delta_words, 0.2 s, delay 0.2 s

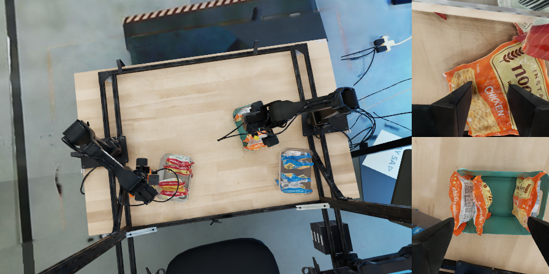R 218 1252 225, -9 100 -4, -36 0 93, 79. L -264 1409 25, 7 100 5, -2 6 -100, 36. Camera 1448, 0 99 15, 100 0 0

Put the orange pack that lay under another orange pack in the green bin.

R right 0 tipaway 0 open 1 L down 1 away 11 cw 1 close 1
